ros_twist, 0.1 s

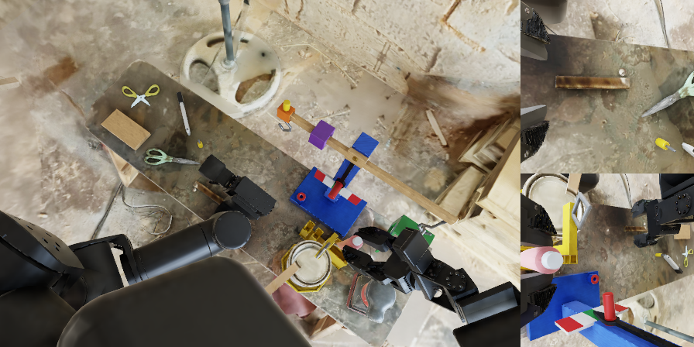R 381 -79 203, 8 71 -70, 99 -11 0, 29. L 316 249 65, 0 37 -93, 100 1 0, 54. Camera 148 18 995, 29 21 -93, 58 -81 0

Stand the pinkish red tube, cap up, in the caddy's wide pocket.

right_twist: {linear: {x: -0.003, y: 0.004, z: -0.095}, angular: {x: 0.00, y: 0.00, z: 0.00}}
right_gripper: {position: 0.000}
left_twist: {linear: {x: 0.000, y: 0.000, z: 0.000}, angular: {x: 0.00, y: 0.00, z: 0.00}}
left_gripper: {position: 0.054}
